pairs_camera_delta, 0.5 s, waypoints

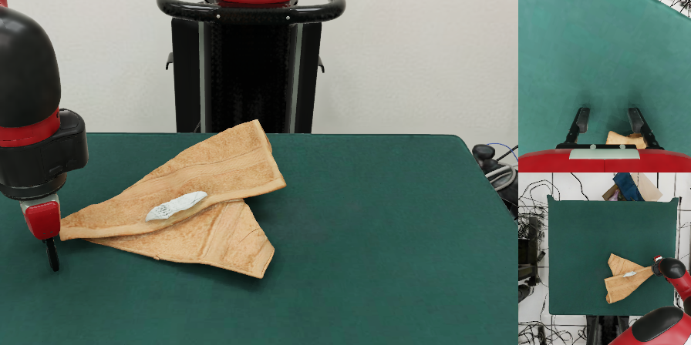R -265 98 727, -4 83 56, -46 -51 72, 42. Camera 516, 3 -83 -56

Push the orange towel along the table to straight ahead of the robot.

position x=+31 y=-6 z=+9 rotation rx=-0.4 ry=+3.6 rz=+2.4
